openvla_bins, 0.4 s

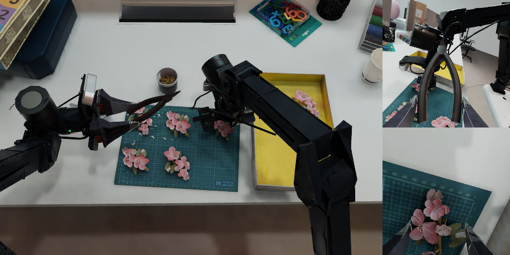R 85 -10 921, -3 33 94, 97 -20 10, 59. L -123 -27 747, 99 -10 6, 12 72 -68, 49. Camera 851, 2 -43 -90

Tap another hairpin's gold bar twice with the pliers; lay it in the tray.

128 118 98 139 96 118 134 128 128 128 128 128 128 86
